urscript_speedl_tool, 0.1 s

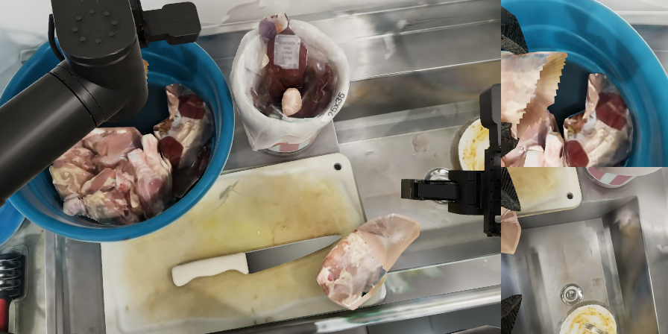R 296 691 191, 1 95 31, 100 -1 -2, 95. L -222 714 382, -15 98 14, 26 18 -95, 66. Camera 854, 0 95 31, 100 0 0

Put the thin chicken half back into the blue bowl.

speedl(in_tool([0.000, 0.000, 0.000, 0.00, 0.00, 0.00]), a=5) # right
rq_move(0) # right
speedl(in_tool([0.005, -0.037, 0.202, -0.10, -0.07, -0.10]), a=5) # left
rq_move(187) # left
